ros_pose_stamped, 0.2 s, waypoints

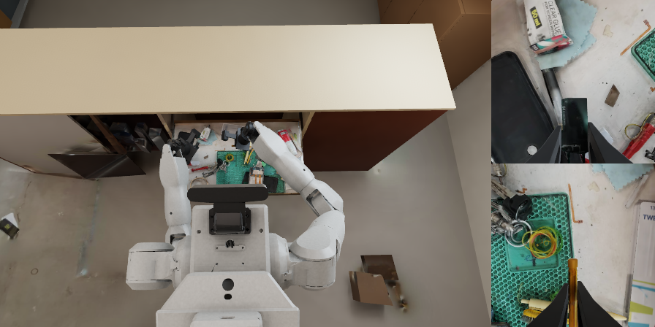R 548 -6 85, 6 35 -93, 99 -10 3, 8. L 534 212 68, 32 -27 -91, -64 -77 0, 22. Camera 1 -36 1404, 32 -1 -95, -2 -100 0
right_pose: {position: {x: 0.5480, y: -0.0059, z: 0.0853}, orientation: {x: -0.726, y: -0.663, z: -0.145, w: 0.111}}
right_gripper: {position: 0.0079}
left_pose: {position: {x: 0.5336, y: 0.2119, z: 0.0685}, orientation: {x: 0.919, y: -0.332, z: 0.201, w: 0.073}}
left_gripper: {position: 0.0218}

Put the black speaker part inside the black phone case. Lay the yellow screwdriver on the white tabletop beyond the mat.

right_pose: {position: {x: 0.5685, y: 0.0225, z: 0.0554}, orientation: {x: -0.733, y: -0.658, z: -0.137, w: 0.107}}
right_gripper: {position: 0.0000}
left_pose: {position: {x: 0.5650, y: 0.2489, z: 0.0569}, orientation: {x: 0.929, y: -0.302, z: 0.203, w: 0.067}}
left_gripper: {position: 0.0000}
